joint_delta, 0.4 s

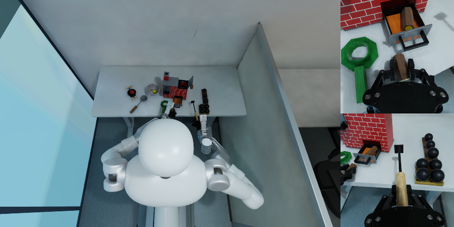R joints -17 48 -20 -132 47 20 -37, 421 -209 89, 92 11 -38, 12 -99 0, 18. L joints -32 19 60 -94 -57 32 40, 520 -39 20, 77 -33 -54, -40 -92 0, 22. Camera -129 -11 1228, 46 -1 -89, 0 -100 1

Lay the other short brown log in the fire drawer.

R500500500500500500500482 L467506469456458569506485
